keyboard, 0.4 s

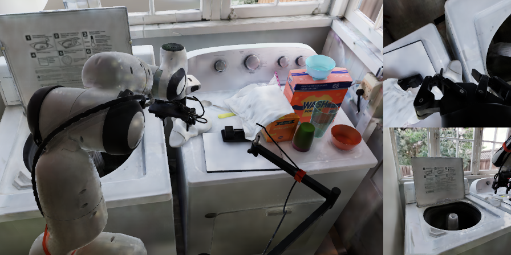R -52 864 844, 1 100 -1, -96 1 28, 83. Camera 973, 0 71 70, 100 -1 0

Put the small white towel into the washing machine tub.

> d1 f3 w1
